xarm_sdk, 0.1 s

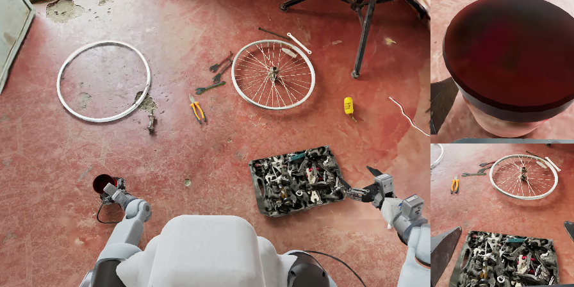R 304 -461 533, 76 29 -58, 37 -93 3, 101. L 331 520 63, 45 71 -54, 85 -53 0, 100. Camera 66 -6 1440, 34 0 -94, 2 -100 1
right.set_servo_cartesian([304.0, -460.6, 532.6, 176.8, -54.4, 24.6])
right.set_gripper_position(850)
left.set_servo_cartesian([331.3, 520.5, 62.5, 179.6, -57.1, 58.0])
left.set_gripper_position(839)

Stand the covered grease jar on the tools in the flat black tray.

left.set_servo_cartesian([331.6, 524.3, 61.7, 179.7, -57.1, 57.9])
left.set_gripper_position(746)
